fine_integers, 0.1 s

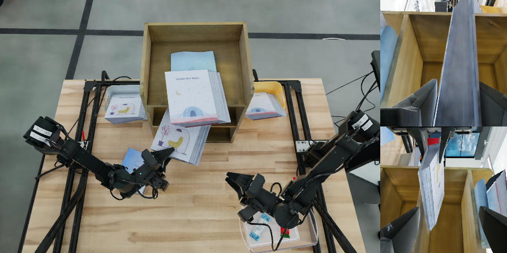R -122 -105 249, 57 82 -6, 3 5 100, 55. L -25 78 209, 65 -76 2, 0 -2 -100, 31. Camera -304 10 1029, 41 1 -91, 0 -100 -1
-12241,-10545,24917,6046,19337,18184,5464,-2506,7783,20913,-6696,17940,-18385,3061

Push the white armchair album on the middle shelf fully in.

-12243,-10543,24924,6060,19335,18196,5500,-1064,7672,20964,-7139,17657,-18024,0
